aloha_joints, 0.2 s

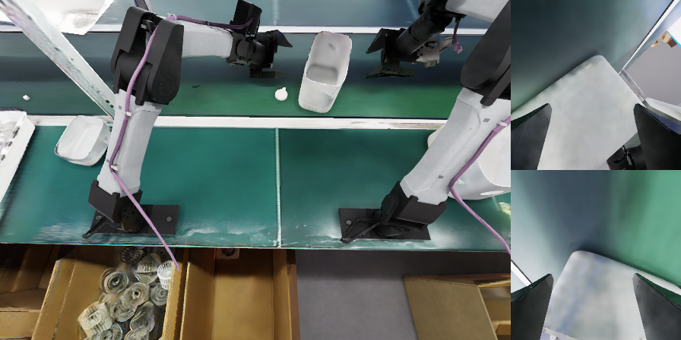R joints -10 121 98 -50 -7 84, 472 -340 88, 31 7 -95, -95 7 -30, 79. L joints -29 144 109 -7 21 -109, 513 -81 62, 43 -65 -62, 77 -9 63, 81. Camera -87 2 567, 38 1 -92, 2 -100 -1
[-0.506, 2.506, 1.898, -0.129, 0.372, -1.896, 0.93, -0.180, 2.106, 1.707, -0.873, -0.130, 1.462, 0.91]

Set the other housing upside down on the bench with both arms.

[-0.506, 2.506, 1.898, -0.129, 0.372, -1.896, 0.92, -0.228, 2.171, 1.782, -0.972, -0.320, 1.529, 0.92]
